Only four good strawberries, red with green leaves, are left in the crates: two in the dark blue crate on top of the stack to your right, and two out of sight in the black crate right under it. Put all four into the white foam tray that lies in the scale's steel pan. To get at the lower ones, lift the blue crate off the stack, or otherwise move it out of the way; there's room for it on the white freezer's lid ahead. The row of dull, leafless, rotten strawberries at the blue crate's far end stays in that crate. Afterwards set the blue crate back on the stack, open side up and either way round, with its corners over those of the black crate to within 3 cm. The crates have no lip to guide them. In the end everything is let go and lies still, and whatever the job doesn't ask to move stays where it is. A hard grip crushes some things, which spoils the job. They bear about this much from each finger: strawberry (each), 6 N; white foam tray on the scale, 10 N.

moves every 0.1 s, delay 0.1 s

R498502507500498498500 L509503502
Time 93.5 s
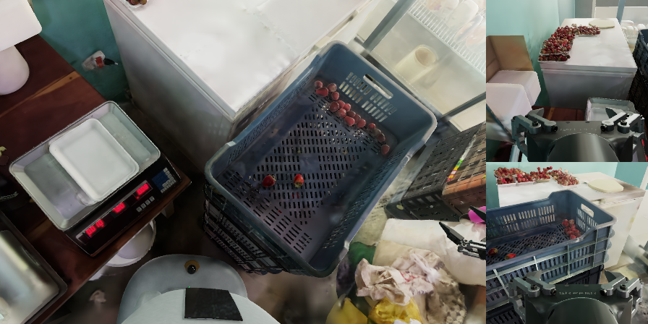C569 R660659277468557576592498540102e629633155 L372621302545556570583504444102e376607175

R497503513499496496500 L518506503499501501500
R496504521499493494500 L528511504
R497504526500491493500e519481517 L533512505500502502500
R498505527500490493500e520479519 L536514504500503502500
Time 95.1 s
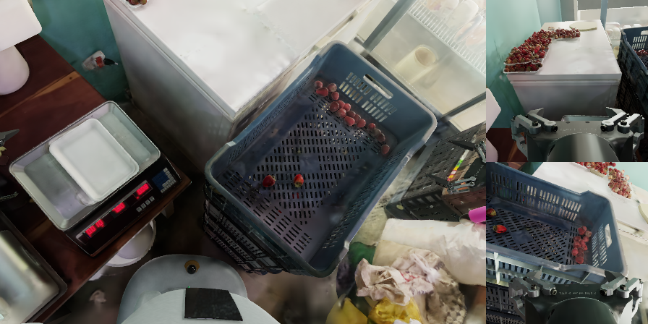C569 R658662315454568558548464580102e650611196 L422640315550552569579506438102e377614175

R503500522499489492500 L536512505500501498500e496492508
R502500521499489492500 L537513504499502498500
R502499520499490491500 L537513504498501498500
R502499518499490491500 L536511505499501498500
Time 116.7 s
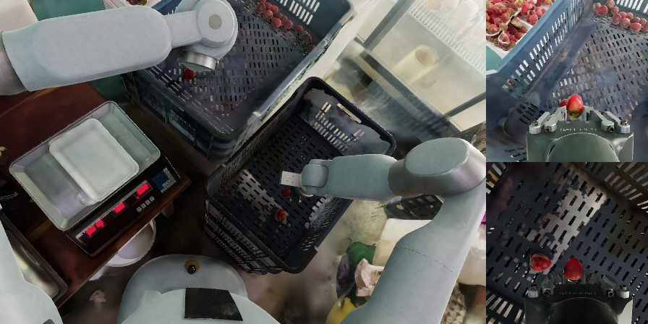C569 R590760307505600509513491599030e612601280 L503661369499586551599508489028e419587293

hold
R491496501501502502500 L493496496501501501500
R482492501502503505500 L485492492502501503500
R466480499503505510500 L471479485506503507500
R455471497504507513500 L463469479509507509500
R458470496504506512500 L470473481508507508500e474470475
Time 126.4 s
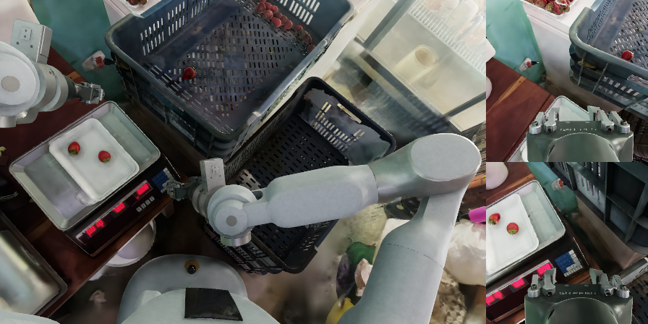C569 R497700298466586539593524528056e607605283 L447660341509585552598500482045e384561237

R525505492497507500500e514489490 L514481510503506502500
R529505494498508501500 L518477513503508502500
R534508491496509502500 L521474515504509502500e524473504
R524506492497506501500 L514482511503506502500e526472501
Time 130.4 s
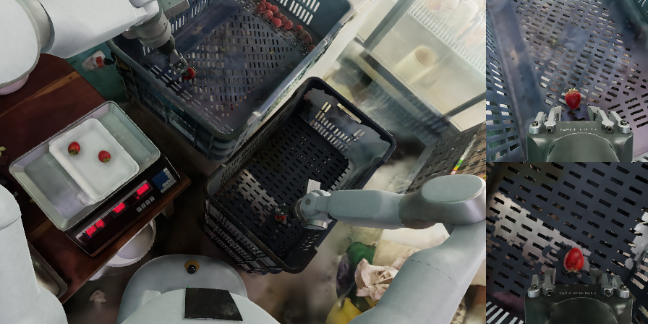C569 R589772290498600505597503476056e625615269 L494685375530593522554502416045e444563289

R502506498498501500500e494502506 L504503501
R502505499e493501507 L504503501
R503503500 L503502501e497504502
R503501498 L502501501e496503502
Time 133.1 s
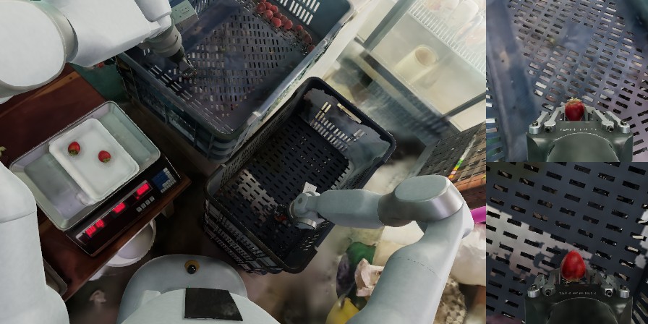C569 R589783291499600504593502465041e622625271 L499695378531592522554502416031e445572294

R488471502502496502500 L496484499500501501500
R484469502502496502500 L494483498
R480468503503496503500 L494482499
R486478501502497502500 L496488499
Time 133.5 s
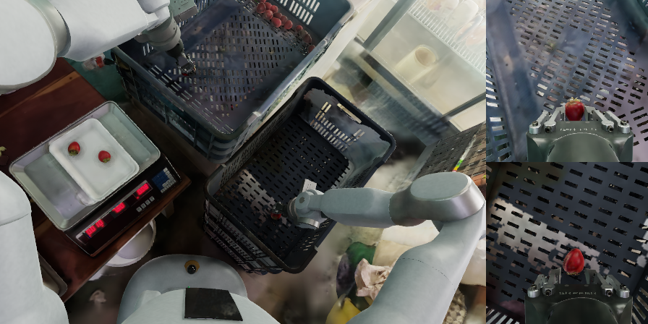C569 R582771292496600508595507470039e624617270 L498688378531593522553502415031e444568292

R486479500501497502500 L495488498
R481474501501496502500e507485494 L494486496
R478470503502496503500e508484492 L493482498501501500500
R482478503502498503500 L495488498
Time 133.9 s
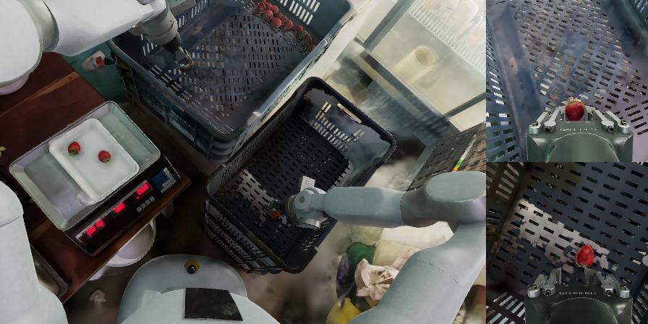C569 R575762293492599510596510475039e626611269 L497682377531593522552503415031e442564290

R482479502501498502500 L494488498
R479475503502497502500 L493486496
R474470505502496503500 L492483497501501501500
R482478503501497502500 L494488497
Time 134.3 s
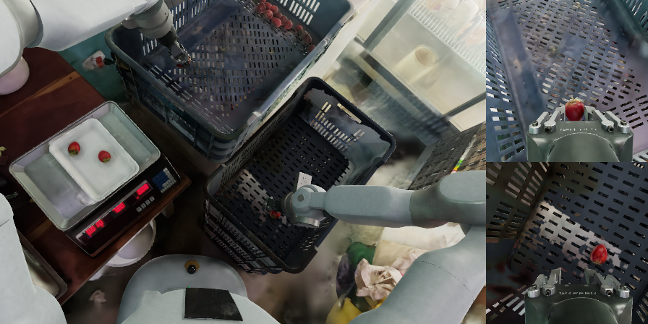C569 R568752294489599511597513479039e627606268 L494676375531592522551504414031e441560287

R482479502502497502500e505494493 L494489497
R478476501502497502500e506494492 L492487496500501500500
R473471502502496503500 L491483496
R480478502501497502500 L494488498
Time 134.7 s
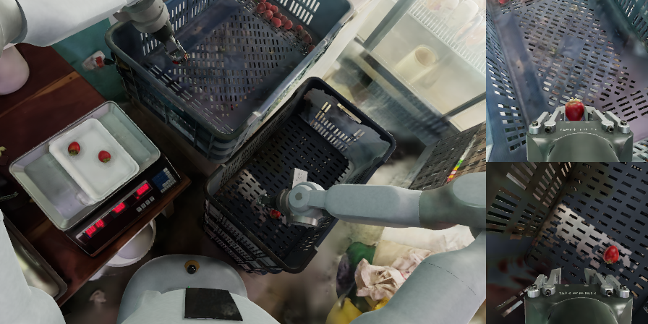C569 R559743295486598513597516484039e628603266 L492670374531592522550504413031e439557284

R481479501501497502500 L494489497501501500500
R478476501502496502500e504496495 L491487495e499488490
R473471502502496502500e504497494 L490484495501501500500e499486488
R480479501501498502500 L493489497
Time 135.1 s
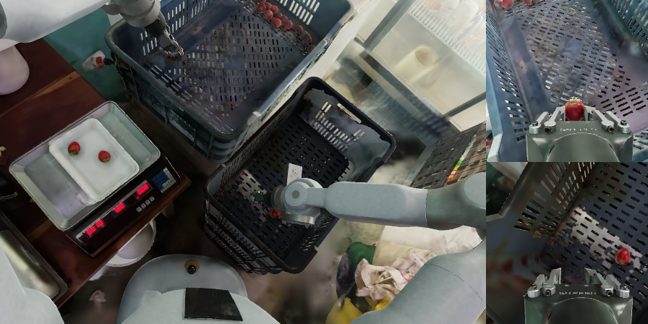C569 R551734295484598515598518489039e628599265 L489665372532592523549505413031e437553281

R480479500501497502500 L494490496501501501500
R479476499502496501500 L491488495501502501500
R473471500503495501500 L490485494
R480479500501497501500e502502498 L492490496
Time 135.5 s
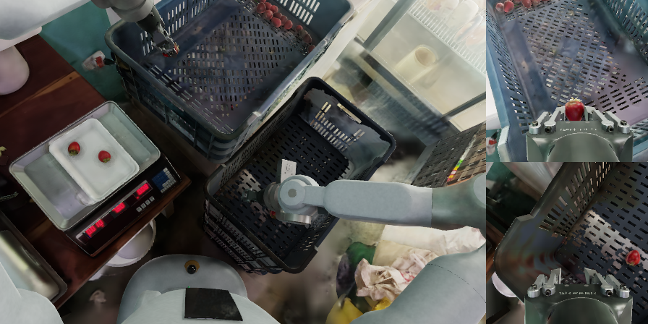C569 R543725295481597516598520494039e628597265 L487660370532592523547506412031e436549277

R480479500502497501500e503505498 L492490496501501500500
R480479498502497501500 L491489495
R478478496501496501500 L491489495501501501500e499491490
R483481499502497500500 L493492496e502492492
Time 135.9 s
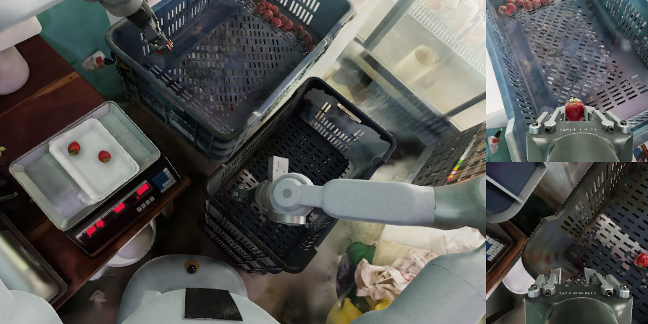C569 R536716294480596517598521498039e627597266 L484655368532592523545507411031e434546274

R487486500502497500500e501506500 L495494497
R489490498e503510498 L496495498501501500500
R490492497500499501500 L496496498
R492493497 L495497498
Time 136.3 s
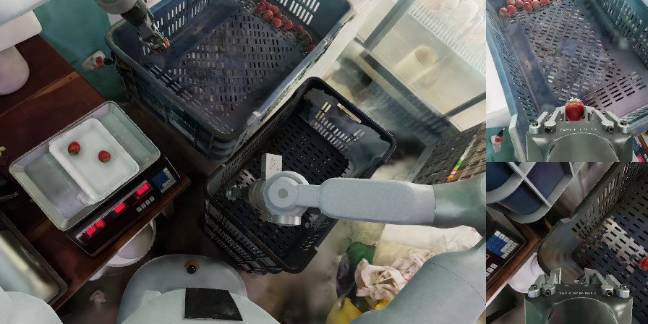C569 R531712294480596519598521501039e627598267 L482653367532592524544508411031e434544271

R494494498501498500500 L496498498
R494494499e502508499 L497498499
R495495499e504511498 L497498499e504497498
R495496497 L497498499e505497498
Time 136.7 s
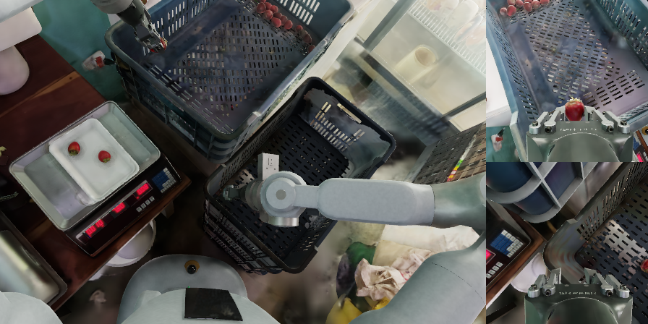C569 R529710294479596519598520503039e627599267 L481652366532592524544508411031e434544270

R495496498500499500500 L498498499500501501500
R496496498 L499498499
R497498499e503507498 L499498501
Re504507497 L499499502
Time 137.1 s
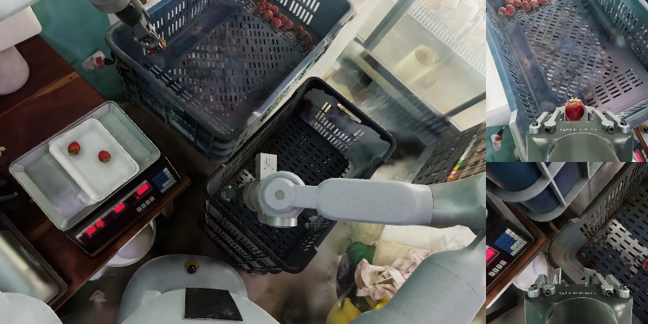C569 R528708294480596520598520504039e627600267 L481652365532592523543508410031e435543270

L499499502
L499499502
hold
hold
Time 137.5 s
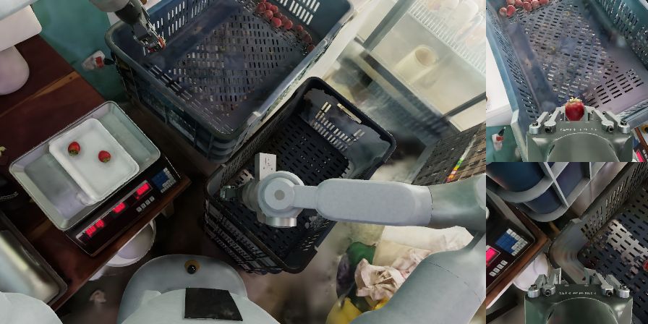C569 R528708293479596519598520503039e627602267 L481651366531592523543508410031e435543270

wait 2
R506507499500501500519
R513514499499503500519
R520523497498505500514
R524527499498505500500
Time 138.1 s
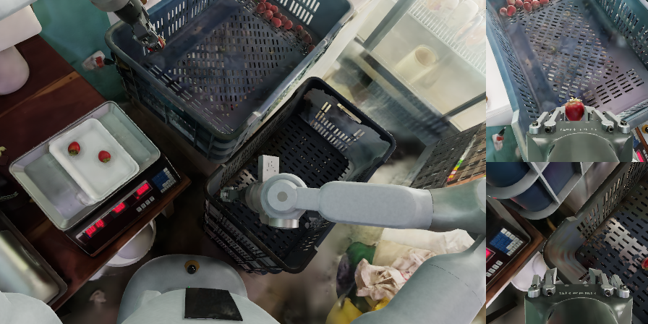C569 R532713293479596519598521501057e630604264 L481651366531592523543508410031e435543270

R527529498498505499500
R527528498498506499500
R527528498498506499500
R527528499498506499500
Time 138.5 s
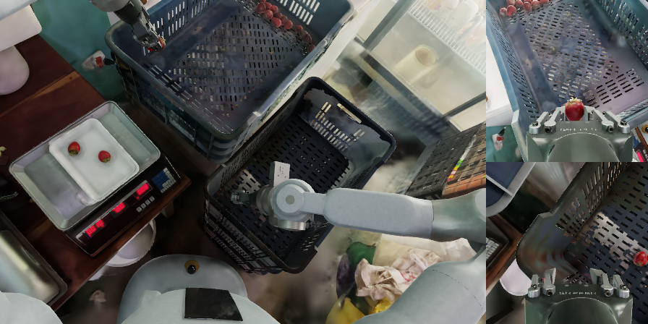C569 R542724293481596518598520494058e633608260 L481651366531592523543508410031e435543270

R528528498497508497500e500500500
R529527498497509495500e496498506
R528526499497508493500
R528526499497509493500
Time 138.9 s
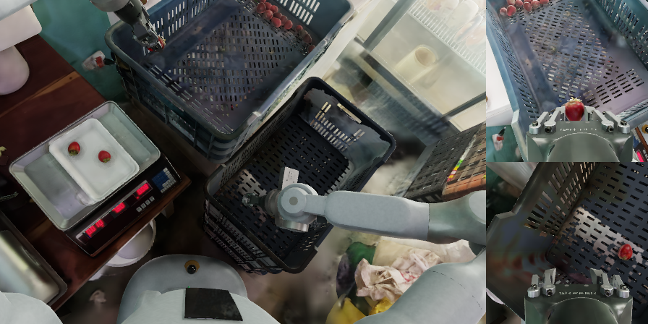C569 R553735293489598517597514481058e633609260 L481651366531592523543508410031e435543270

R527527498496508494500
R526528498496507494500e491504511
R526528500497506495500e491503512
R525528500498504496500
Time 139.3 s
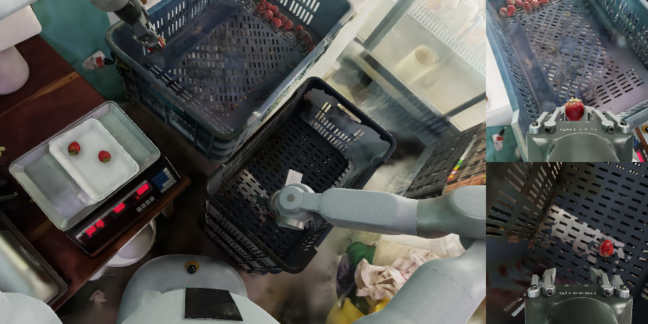C569 R562745293498599512596506471058e631612263 L481651366531592523543508410031e435543270

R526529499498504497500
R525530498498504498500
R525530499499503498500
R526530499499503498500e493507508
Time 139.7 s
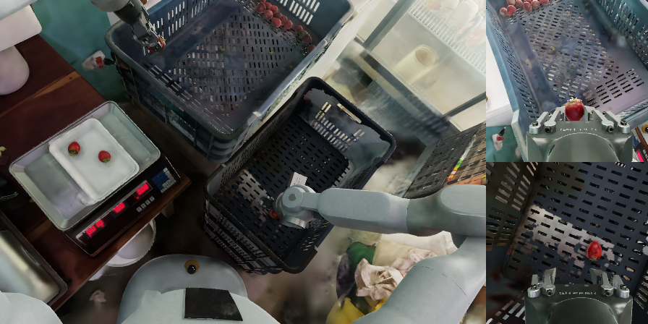C569 R572757293501599511594503466058e630616264 L481651366531592523543508410031e435543270

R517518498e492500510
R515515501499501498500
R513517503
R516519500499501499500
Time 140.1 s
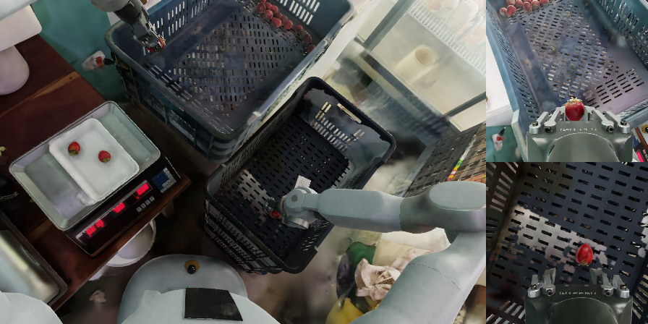C569 R578764293502600509593501464058e628618266 L481651366531592523543508410031e435543270

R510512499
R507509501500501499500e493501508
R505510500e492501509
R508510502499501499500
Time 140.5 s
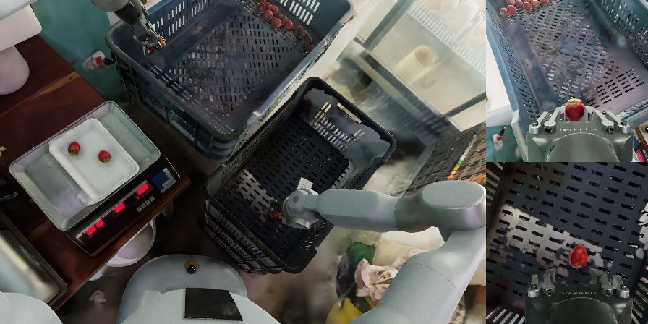C569 R581769292503600508593501463058e627620267 L481651366531592523543508410031e435543270

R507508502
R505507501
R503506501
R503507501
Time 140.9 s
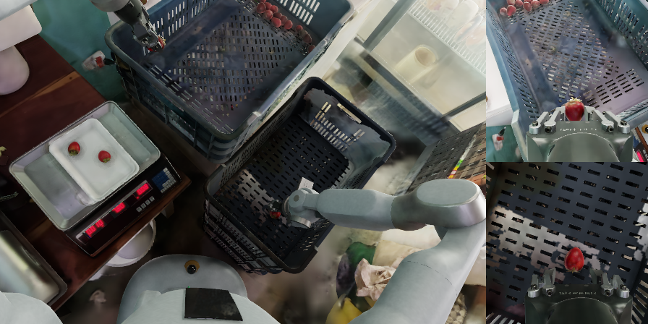C569 R583772293503600507592500462058e626621268 L481651366531592523543508410031e435543270

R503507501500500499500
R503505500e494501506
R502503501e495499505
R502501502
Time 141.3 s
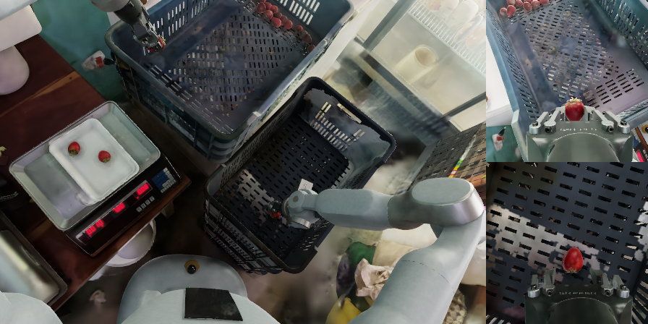C569 R584774292503600507592499462058e625622269 L481651366531592523543508410031e435543270

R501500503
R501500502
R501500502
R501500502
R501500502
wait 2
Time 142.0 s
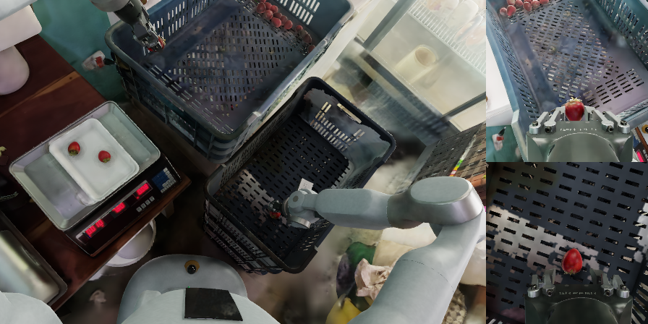C569 R584774293504600507592499462058e624623269 L481651366531592523543508410031e435543270

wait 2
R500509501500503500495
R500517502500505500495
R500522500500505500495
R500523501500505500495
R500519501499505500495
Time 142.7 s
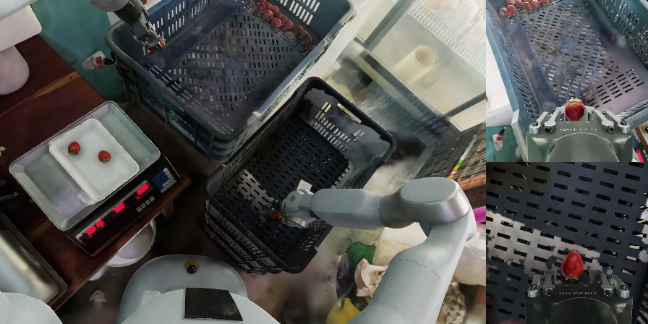C569 R584781294504600507589500455052e621627271 L481651366531592523543508410031e435543270

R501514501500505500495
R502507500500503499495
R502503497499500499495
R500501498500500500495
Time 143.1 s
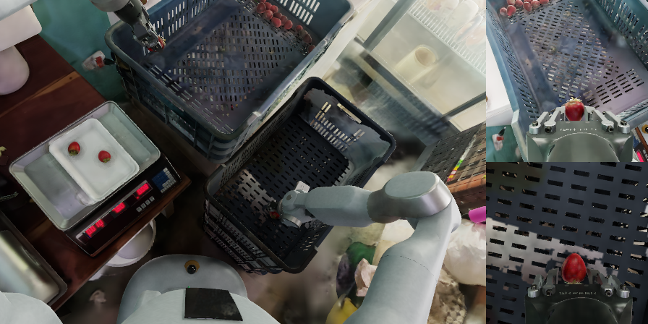C569 R584785294505600507587499451046e617629274 L481651366531592523543508410031e435543270

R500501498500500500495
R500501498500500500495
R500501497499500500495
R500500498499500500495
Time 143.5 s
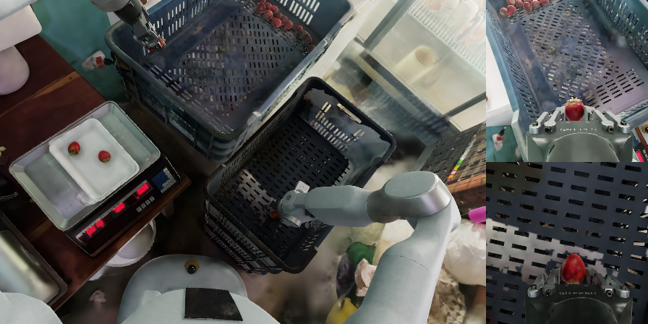C569 R584785294505600507587499451041e617629274 L481651366531592523543508410031e435543270

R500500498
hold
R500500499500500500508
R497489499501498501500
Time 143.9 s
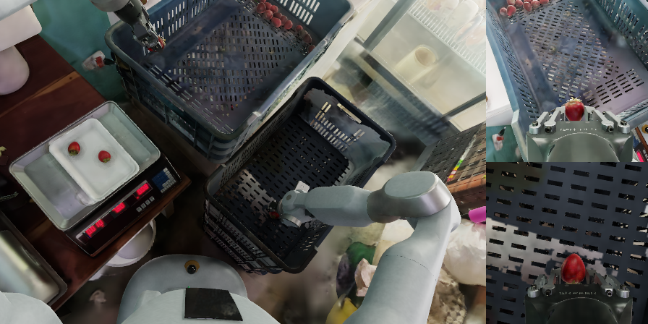C569 R584785294505600507587499451039e618628273 L481651366531592523543508410031e435543270

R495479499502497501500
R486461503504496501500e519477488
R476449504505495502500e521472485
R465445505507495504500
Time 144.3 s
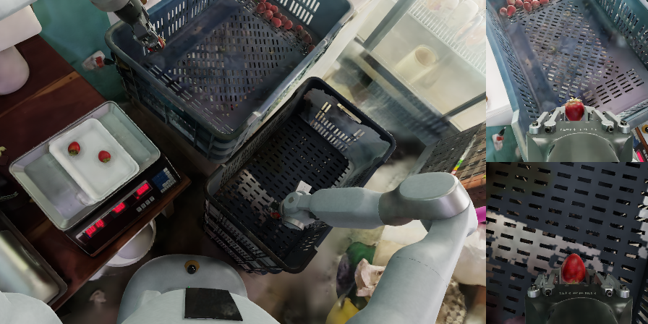C569 R580772293504599511590501456039e622621271 L481651366531592523543508410031e435543270

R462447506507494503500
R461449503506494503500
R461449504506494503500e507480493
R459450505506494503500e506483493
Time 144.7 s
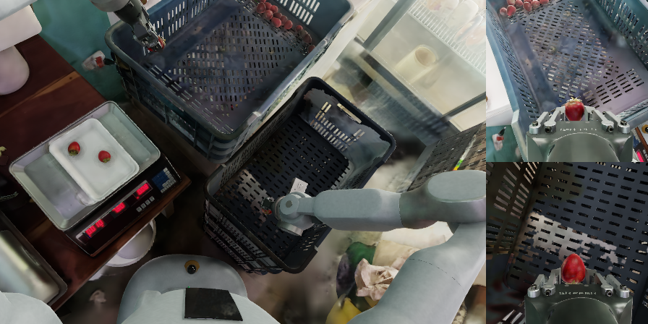C569 R566751294500598519593507464039e625610269 L481651366531592523543508410031e435543270

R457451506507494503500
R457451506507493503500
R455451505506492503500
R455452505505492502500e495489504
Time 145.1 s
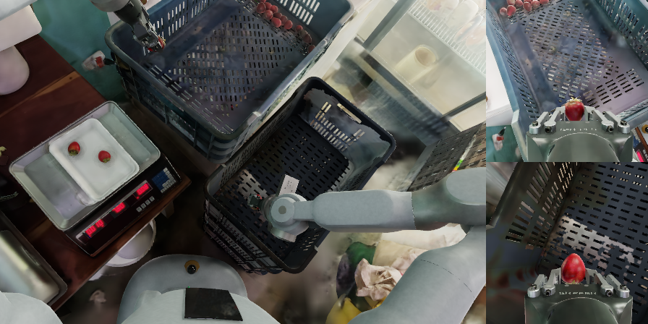C569 R550732294494596527595513473039e625604270 L481651366531592523543508410031e435543270

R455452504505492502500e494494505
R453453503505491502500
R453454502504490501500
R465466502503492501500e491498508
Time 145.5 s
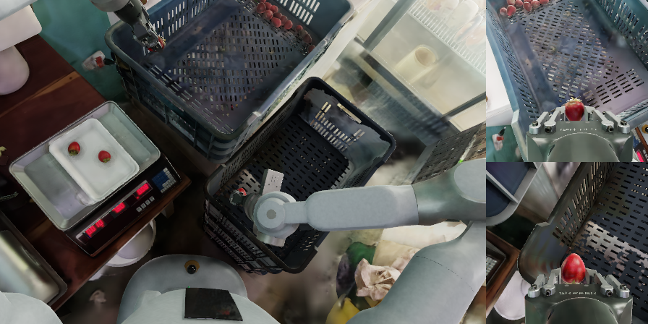C569 R533714294490595530598515485039e621600273 L481651366531592523543508410031e435543270

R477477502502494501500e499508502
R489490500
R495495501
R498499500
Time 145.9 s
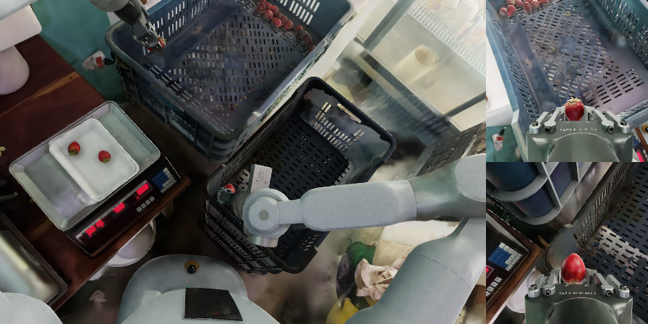C569 R528709294488594531598515490039e619600274 L481651366531592523543508410031e435543270

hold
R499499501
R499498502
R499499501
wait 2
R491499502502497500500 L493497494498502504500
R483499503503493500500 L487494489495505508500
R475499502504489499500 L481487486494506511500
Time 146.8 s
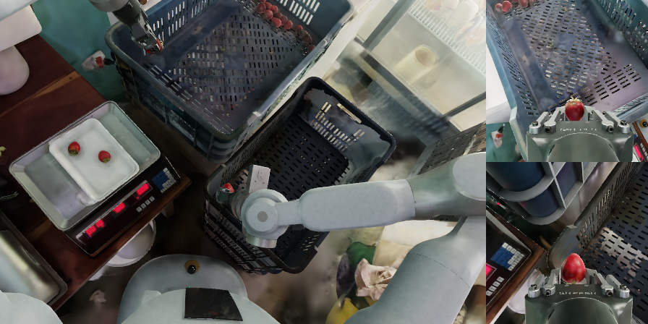C569 R524708294486594533599516495039e617600276 L478651362527595518539506408031e438542269

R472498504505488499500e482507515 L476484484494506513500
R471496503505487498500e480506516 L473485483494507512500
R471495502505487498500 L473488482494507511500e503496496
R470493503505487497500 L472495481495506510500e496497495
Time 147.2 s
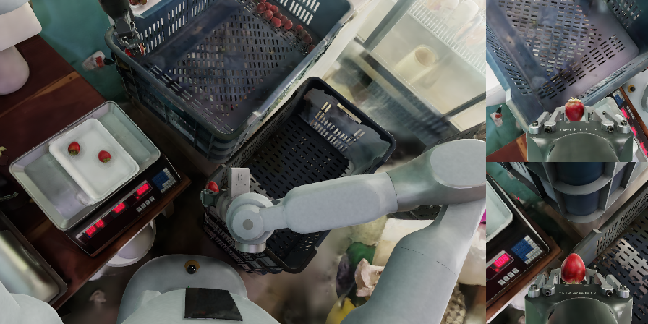C569 R512707294482591537598514515039e608601282 L467646354510599506528503404031e443540268

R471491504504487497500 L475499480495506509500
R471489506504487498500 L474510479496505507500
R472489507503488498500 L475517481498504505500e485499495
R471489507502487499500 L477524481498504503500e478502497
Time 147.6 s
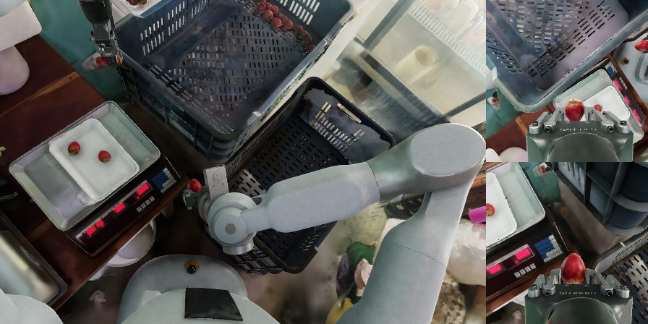C569 R501703294478590537594509533039e600599286 L456649346499600501520501402031e441539266

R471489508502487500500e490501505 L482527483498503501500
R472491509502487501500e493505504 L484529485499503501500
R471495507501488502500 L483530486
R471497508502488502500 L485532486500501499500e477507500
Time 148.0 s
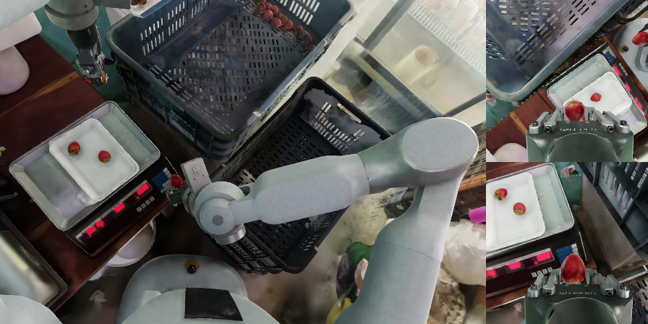C569 R489700296469589533585510551039e595598288 L449660341497600500517500401031e434540265

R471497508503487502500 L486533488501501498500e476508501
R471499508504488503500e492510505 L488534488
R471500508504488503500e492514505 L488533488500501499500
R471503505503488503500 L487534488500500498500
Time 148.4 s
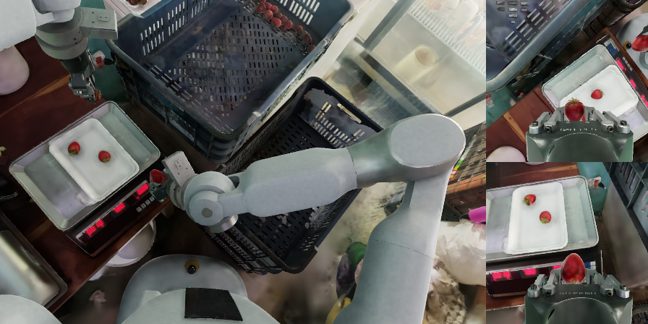C569 R477699298459586531573511567039e591600290 L443673337499600502515503401031e426543266

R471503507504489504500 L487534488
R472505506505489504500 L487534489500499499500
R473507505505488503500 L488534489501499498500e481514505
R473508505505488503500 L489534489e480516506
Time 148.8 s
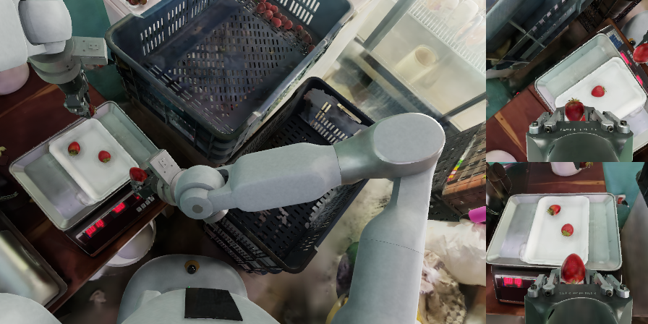C569 R465699299448581528559510580039e587604292 L438686334501600504517504401031e420548269

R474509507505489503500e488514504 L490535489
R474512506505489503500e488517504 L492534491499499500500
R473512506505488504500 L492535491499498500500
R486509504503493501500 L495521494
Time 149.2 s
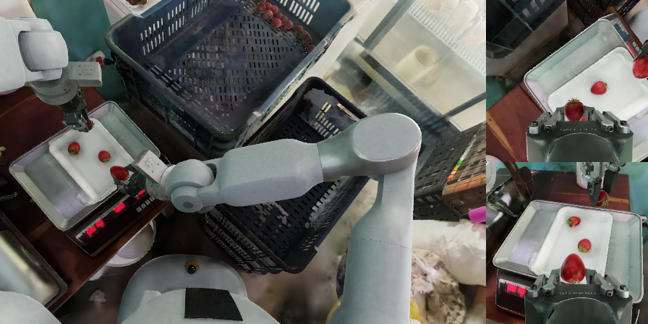C569 R453702300438575524543507590039e582608293 L434700331501600504518504402031e416554272

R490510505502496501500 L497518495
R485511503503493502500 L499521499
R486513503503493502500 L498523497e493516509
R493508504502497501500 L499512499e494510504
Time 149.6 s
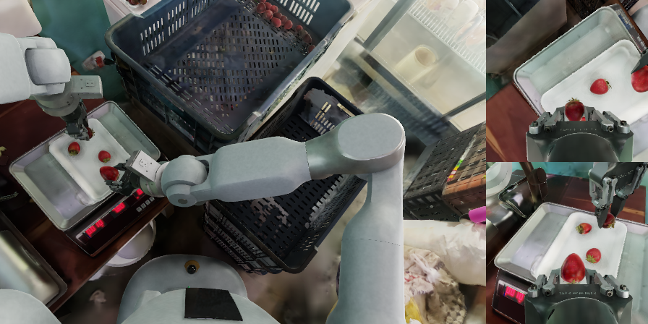C569 R448706301434572521534504594039e578610294 L433708329502600503518503402031e415559276

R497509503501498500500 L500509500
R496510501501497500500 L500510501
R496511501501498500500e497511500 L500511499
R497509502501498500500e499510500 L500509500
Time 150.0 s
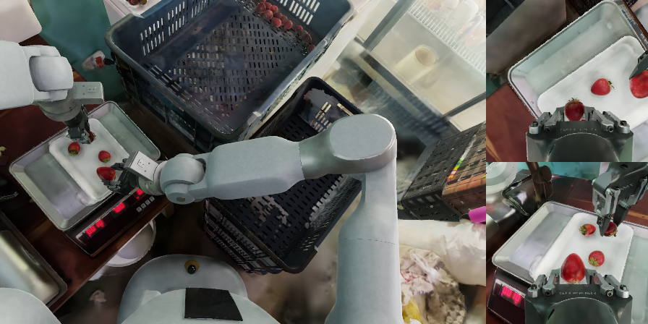C569 R446709302433571520531503595039e576612294 L432712329501600503518503402031e414562277

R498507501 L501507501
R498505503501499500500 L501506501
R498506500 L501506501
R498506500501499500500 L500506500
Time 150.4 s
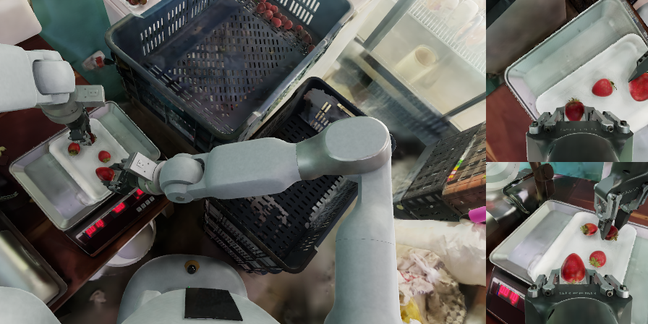C569 R445711302432571519529502596039e576615294 L432715329501600503518503402031e414564279

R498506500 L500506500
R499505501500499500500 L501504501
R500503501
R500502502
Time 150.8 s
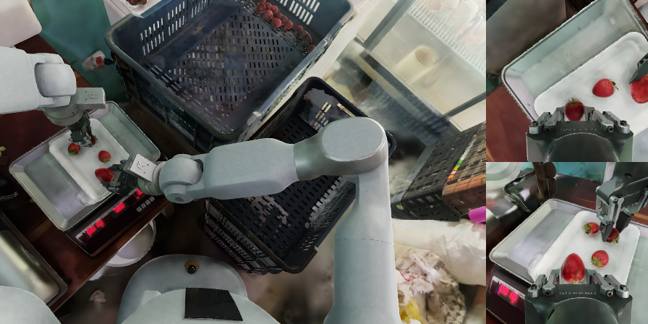C569 R445712302431570518528502596039e575615294 L432717329501600503518503402031e413565280

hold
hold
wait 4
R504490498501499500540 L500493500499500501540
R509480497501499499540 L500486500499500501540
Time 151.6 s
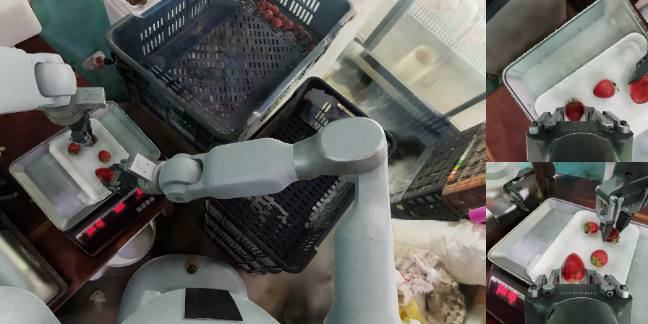C569 R445712302431570518527502596049e576612294 L433716329502600502519502402042e413564278

R520462500503496496540 L500473503501499499540
R526450501504492493533 L499465501502498498540
R530444505506490492521 L500462503502498497530
R532445507507489491510e526451485 L502464504502498497517
